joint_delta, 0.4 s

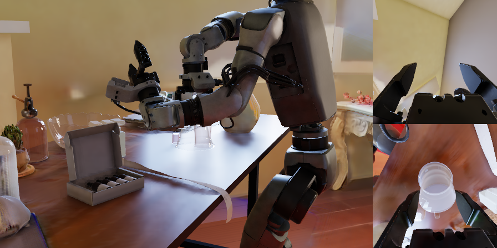R joints -114 16 85 29 25 42 66, 163 159 105, -9 7 -99, 66 75 -1, 61. L joints -23 30 42 32 -97 77 -58, 275 251 254, 59 -30 75, -60 45 66, 81. Camera -380 1044 308, 53 -82 -21, -84 -54 1

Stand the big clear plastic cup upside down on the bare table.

R505501509503497503493484 L500500500501501500500501
